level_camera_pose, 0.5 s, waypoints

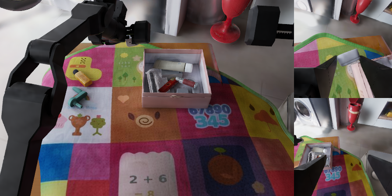R 267 269 382, 8 61 79, 99 0 -10, 86. L -55 473 634, 35 70 62, 94 -24 -26, 43. Camera 572, 0 78 63, 100 0 0
R567567346508561579599500490086 L486618408535570562594476474043

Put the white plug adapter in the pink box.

R567567346507561579600501490086 L486614408535570562594476474000
